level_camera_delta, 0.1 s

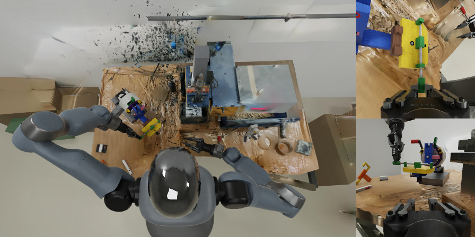R 21 1205 316, -92 16 35, 35 1 94, 27. L -241 1147 321, 52 84 -16, 63 -50 -60, 14. Camera 1283, -1 93 36, 100 1 0

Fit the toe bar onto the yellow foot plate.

R500500500500500500501 L502500503500500500486
